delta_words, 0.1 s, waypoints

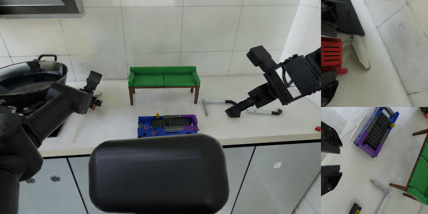R 252 394 570, -36 77 52, 82 0 58, 22. L -362 518 858, -27 46 85, 89 45 4, 62. Camera 562, 0 55 83, 100 0 0

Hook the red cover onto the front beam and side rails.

R right 0 tipaway 0 open 1 L left 2 down 2 away 6 tipaway 0 open 1
